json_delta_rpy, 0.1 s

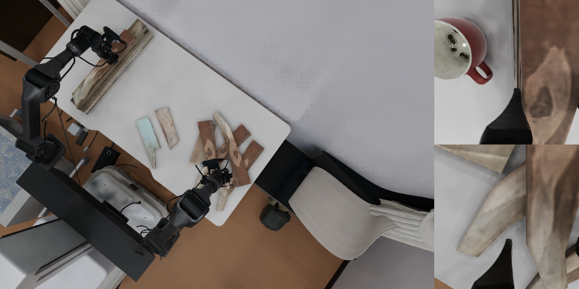R 315 -347 35, -4 1 -100, 75 -66 -3, 74. L 475 367 135, 0 1 -100, -5 -100 -1, 60. Camera 356 -325 1443, 7 5 -100, 59 -81 0

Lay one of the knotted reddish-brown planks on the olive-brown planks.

{"right": {"position": {"x": -0.1, "y": 0.0, "z": -3.1}, "grip": 0.73}, "left": {"grip": 0.21}}
